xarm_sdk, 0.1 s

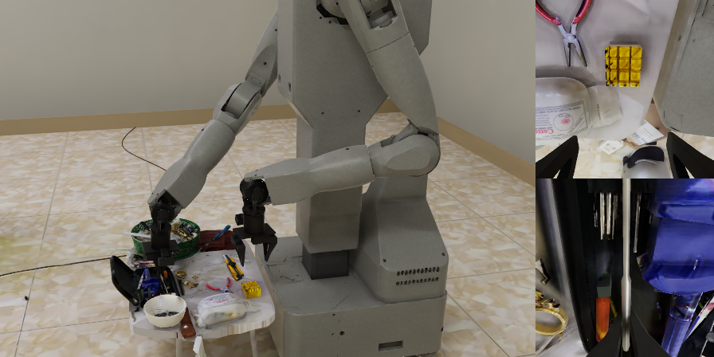R 515 -12 25, 7 -5 -100, 99 12 6, 6. L 259 159 126, 0 0 -100, -99 -16 0, 69. Base. Camera 554 1694 937, -20 -92 -34, -98 21 0
right.set_servo_cartesian([514.8, -12.0, 25.1, 176.6, 3.3, 96.6])
right.set_gripper_position(53)
left.set_servo_cartesian([259.1, 159.0, 126.0, 179.9, 0.0, -80.7])
left.set_gripper_position(651)
base.move(0.0, 0.0, 0.0)

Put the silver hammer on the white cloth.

right.set_servo_cartesian([511.9, -12.3, 28.9, 176.6, 2.6, 96.3])
right.set_gripper_position(0)
left.set_servo_cartesian([259.1, 158.8, 125.8, 179.9, 0.0, -80.6])
left.set_gripper_position(662)
base.move(-0.1, -0.2, 0.0)
